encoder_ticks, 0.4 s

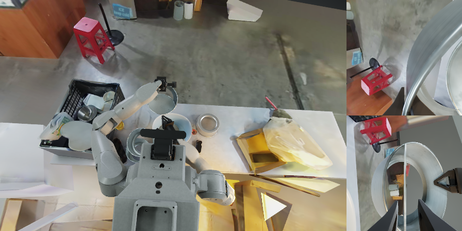R joints 2 -25 39 123 64 -19 16, 481 46 297, 85 53 -8, 17 -13 98, 25. L joints 59 31 -59 -94 -45 51 74, 725 68 367, 62 0 -78, -78 -1 -62, 4. Camera -128 -48 1467, 47 2 -88, 5 -100 1
2069,1758,2496,3449,2777,1835,2228,25,2722,2403,1377,977,1542,2630,2893,4

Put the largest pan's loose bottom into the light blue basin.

2058,1772,2497,3428,2779,1844,2222,26,2718,2403,1379,975,1539,2628,2891,0
